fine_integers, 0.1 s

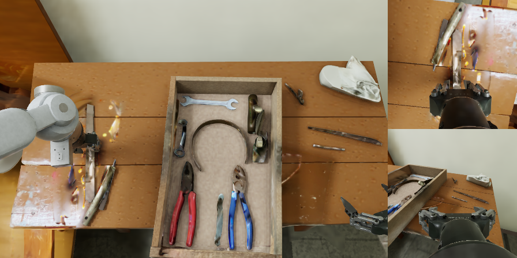R 307 -336 119, 79 23 -57, 28 -96 0, 102. L 447 340 12, 10 1 -99, -10 99 0, 41. Camera 111 55 943, 40 0 -92, -1 -100 0
30691,-33603,11869,-26475,-3861,-13834,10180,44663,34039,1229,-1544,30362,40,4054

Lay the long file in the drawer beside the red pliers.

30691,-33603,11869,-26475,-3861,-13834,10180,44758,34077,1085,-1561,30334,24,0
